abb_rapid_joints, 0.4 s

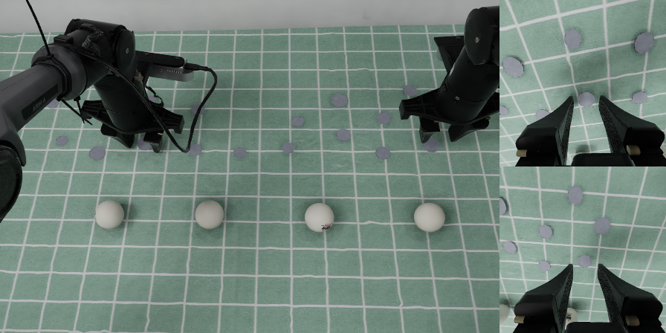R joints 7 118 -83 0 56 2, 407 -261 40, 5 0 -100, 5 -100 0, 38. L joints -15 126 -91 -3 57 -2, 416 180 14, 2 1 -100, -19 -98 -1, 38. Camera 10 -13 689, 47 4 -88, 0 -100 -4
T_ROB_R: MoveAbsJ [6.6,118.2,-83.3,-0.3,56.2,2.4], vmax, fine, tool0;
T_ROB_R: g_MoveTo 38.1;
T_ROB_L: MoveAbsJ [-15.0,125.7,-90.9,-2.8,57.5,-2.0], vmax, fine, tool0;
T_ROB_L: g_MoveTo 38.0;

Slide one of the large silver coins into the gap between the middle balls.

T_ROB_R: MoveAbsJ [6.8,119.3,-82.5,-0.4,54.5,2.7], vmax, fine, tool0;
T_ROB_R: g_MoveTo 37.8;
T_ROB_L: MoveAbsJ [-14.9,125.8,-90.2,-3.0,56.4,-1.9], vmax, fine, tool0;
T_ROB_L: g_MoveTo 18.7;
